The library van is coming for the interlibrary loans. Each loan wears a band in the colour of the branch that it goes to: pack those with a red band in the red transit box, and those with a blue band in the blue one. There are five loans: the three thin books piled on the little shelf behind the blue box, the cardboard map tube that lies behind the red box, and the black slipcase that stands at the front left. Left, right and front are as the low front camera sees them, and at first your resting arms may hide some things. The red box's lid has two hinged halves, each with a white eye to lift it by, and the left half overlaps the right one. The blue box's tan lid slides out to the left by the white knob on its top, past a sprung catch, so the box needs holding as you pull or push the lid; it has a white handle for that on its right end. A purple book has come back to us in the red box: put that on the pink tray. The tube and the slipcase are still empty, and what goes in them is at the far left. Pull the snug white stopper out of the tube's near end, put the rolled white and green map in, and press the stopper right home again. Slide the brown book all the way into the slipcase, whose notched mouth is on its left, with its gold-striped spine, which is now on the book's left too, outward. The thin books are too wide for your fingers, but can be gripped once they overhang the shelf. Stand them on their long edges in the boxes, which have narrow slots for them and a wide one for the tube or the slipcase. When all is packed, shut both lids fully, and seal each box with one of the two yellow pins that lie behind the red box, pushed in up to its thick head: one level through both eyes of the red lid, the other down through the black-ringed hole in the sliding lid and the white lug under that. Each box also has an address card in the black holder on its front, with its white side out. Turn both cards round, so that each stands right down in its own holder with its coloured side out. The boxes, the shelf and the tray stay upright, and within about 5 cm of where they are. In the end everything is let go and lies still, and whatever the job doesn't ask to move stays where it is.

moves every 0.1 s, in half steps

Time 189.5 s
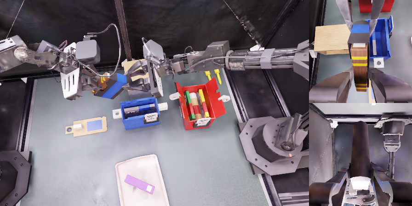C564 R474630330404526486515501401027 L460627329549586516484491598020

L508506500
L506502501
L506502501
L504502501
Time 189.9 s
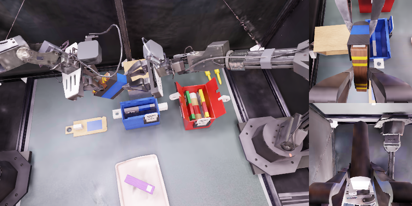C564 R474630330404526486515501401027 L461628329549586515484491598020

hold
hold
hold
hold
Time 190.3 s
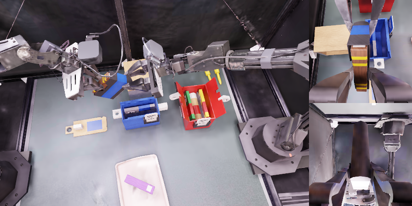C564 R474630330404526486515501401027 L461628330549586515484491598020

L502500500500500500525
L502502498500500500525
L500500500502500500517
hold
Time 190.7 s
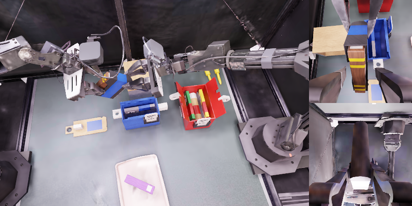C564 R474629330404525486515501401027 L461628329549586515485491598043

L496498503
L496500503
hold
L494504501501500484500
L492512502500500469500
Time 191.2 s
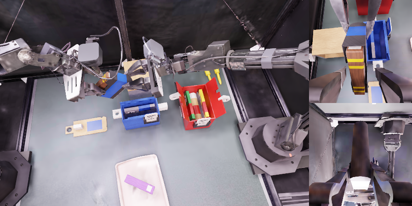C564 R474629330404525486515501401027 L462629329554583515486491599043

L486514503500500459500
L485516505500498457500
L486516501498498458500
L487518498496498458500
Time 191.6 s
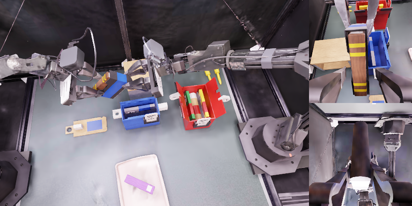C564 R474629330404525486515502401027 L460631329571569515487492599043

L490512500494496471500
L490512502493496473500
L491512498497500472500
L489514498495500473500
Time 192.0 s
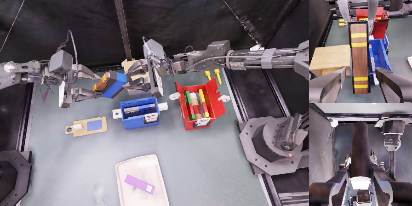C564 R474629330404525486515502401027 L459632329584553515487494599043

L489516498494498471500
L491520496494500469500
L491522496493500473500
L493514497493498483500
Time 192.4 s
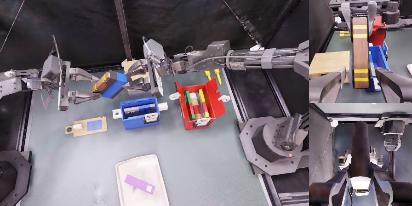C564 R474629330404525486515502401027 L458634329591538514487496599043

L497512496492498491500
L499508496493500497500
L497510496
L497510496
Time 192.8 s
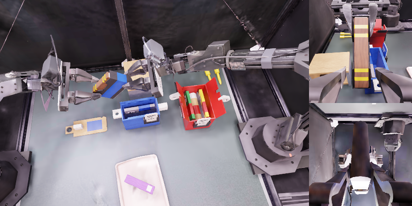C564 R474629330404525486515501401027 L458634329592536514486498599043

L497508496
L498508498
L498504498
hold
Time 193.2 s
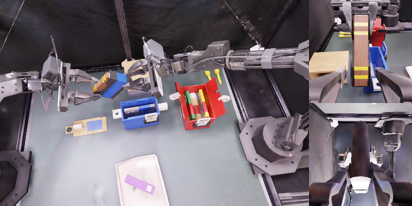C564 R474629330404525486515501401027 L457635329592537513486499599043

hold
L500502500500500500473
L500502500500500500473
L500500500500500500485
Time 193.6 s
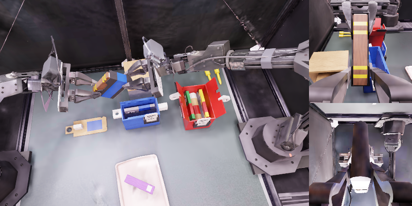C564 R474629330404526486515501401027 L457635329592537513486499599027

L500500500500500500491
L500500500502500500491
L500500500502500500491
R500498498500498500520
R500498498500498500520
